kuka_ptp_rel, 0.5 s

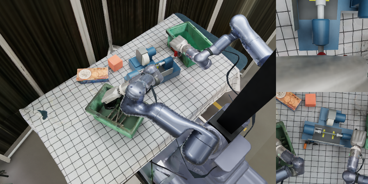R joints 72 -77 25 -102 19 86 -82, 484 -235 159, 8 -1 -100, 98 -17 8, 23, tips -12 96 115, -28 116 143, -27 72 89, -41 85 76, -54 84 63. L joints -82 -79 -31 -82 -57 92 78, 426 258 148, -18 -16 -97, 74 63 -24, 23, tips 1 99 112, 18 122 135, 22 85 85, 38 88 75, 62 88 84. Camera -26 490 1081, 41 -34 -85, -63 -77 0

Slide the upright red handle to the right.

R: PTP_REL {A1 -2.82, A2 2.46, A3 -0.96, A4 -2.11, A5 -1.84, A6 -1.60, A7 0.82}
R: GRIP(10.9)
L: GRIP(20.6)
